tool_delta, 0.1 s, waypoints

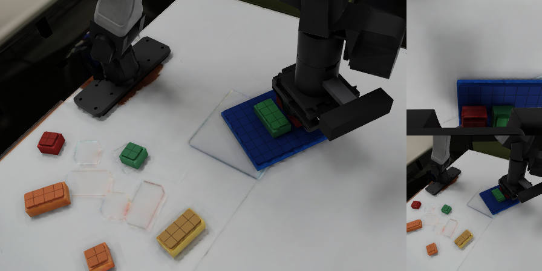R 78 572 495, -1 100 1, -90 -1 -43, 29. Camera 605, -10 79 61, 99 12 0

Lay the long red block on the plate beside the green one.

R500496505500500501493
